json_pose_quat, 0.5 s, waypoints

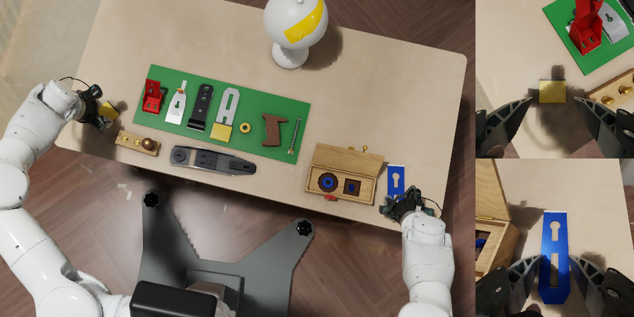R 428 -513 10, 50 7 -86, 14 -99 0, 49. L 497 407 45, 22 -15 -96, -57 -82 0, 69. Camera 163 -93 1413, 20 5 -98, 20 -98 -1
{"right": {"position": [0.428, -0.513, 0.010], "rotation": [0.018, -0.962, -0.069, -0.263], "gripper": 0.049}, "left": {"position": [0.497, 0.407, 0.045], "rotation": [0.038, 0.946, -0.295, 0.129], "gripper": 0.069}}

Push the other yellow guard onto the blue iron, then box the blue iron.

{"right": {"position": [0.426, -0.513, 0.025], "gripper": 0.038}, "left": {"position": [0.502, 0.405, 0.027], "rotation": [0.038, 0.946, -0.295, 0.128], "gripper": 0.070}}
